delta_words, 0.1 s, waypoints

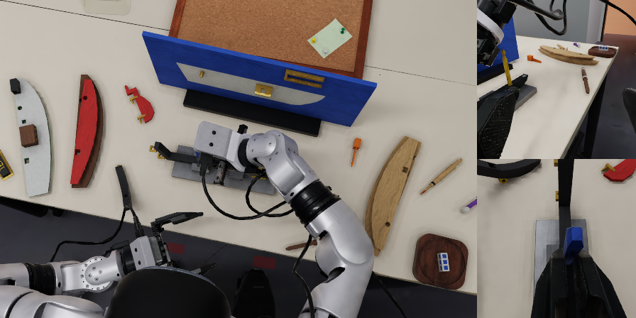R -64 877 245, -73 67 14, 19 1 98, 7. L -59 845 91, 95 -1 30, 30 1 -95, 81. Camera 940, 0 96 26, 100 0 0

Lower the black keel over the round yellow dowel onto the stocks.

R down 2 tipaway 0 open 13 L up 1 near 1 tipaway 0 open 1
